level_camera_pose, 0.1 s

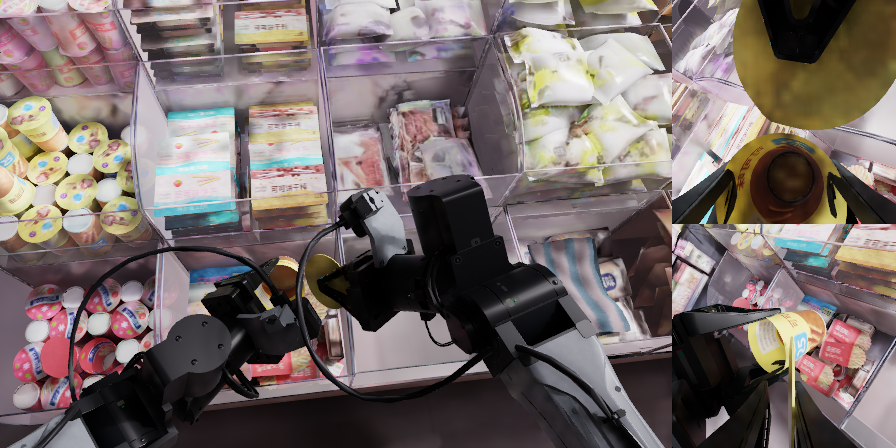R 3 528 181, -72 65 24, 64 49 59, 17. L -60 580 194, 51 38 77, 51 60 -62, 61. Camera 945, 1 90 44, 100 -1 0
R501632295428565524564549559017 L485645299551538577551560438061

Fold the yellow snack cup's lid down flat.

R500634296429567523566550557000 L485645299551538577550560438051
